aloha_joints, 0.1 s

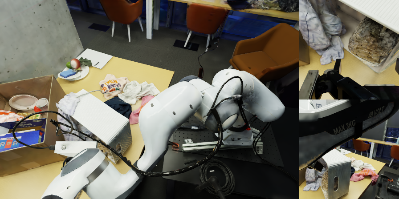R joints 35 54 11 -58 -47 91 -52, 648 341 270, 24 -61 -75, -96 -27 -8, 89. Camera 344 528 980, 13 -59 -79, -98 -22 0
[0.604, 0.936, 0.194, -1.004, -0.814, 1.586, -0.914, 1.00]

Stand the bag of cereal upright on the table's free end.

[0.672, 1.132, 0.128, -0.784, -0.856, 1.522, -0.857, 1.00]
